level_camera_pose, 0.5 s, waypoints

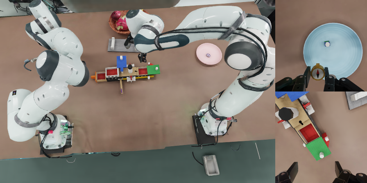R 61 903 568, 25 97 -5, 38 -6 92, 74. L -539 985 718, 1 100 -1, -99 2 15, 28. Camera 1121, 0 94 34, 100 1 0
R515726392525597495538494592074 L365746430501600499401502515028

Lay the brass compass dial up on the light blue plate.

R492734388530595500506498600074 L354760436500600500400500496000
